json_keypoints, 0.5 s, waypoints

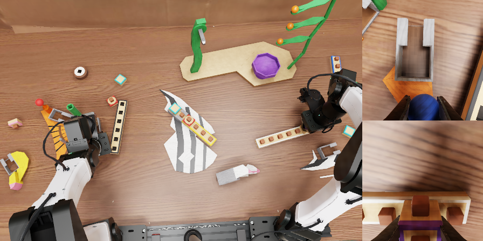R 308 -390 41, 1 0 -100, 23 -97 1, 31. L 301 307 43, 48 10 -87, 19 -98 -1, 25. Camera 44 46 888, 34 -2 -94, -6 -100 0
{"right": {"points": [307.3, -389.7, 161.3, 302.2, -365.4, 41.2, 314.0, -414.9, 41.5]}, "left": {"points": [242.7, 294.8, 147.6, 304.9, 284.6, 43.1, 296.3, 328.8, 43.3]}}

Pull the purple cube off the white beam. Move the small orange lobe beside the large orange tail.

{"right": {"points": [307.3, -389.8, 161.2, 305.8, -380.5, 41.2, 310.5, -400.0, 41.3]}, "left": {"points": [239.3, 293.3, 145.3, 303.5, 269.7, 40.4, 289.6, 340.0, 40.6]}}
